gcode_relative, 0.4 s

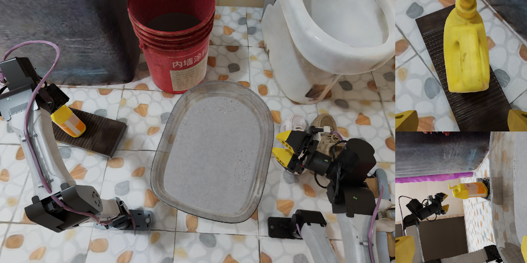R 203 -175 308, 50 85 -18, -10 -15 -98, 79. L 295 521 306, 38 47 -80, 80 -61 2, 69. Camera -49 47 922, 42 1 -91, 5 -100 1

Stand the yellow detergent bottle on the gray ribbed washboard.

T1 G91 G1 X0.0 Y0.0 Z0.0 A0.0 B0.0 C0.0 S79.5
T2 G91 G1 X-5.6 Y-5.6 Z4.8 A0.5 B-0.6 C-1.0 S70.0
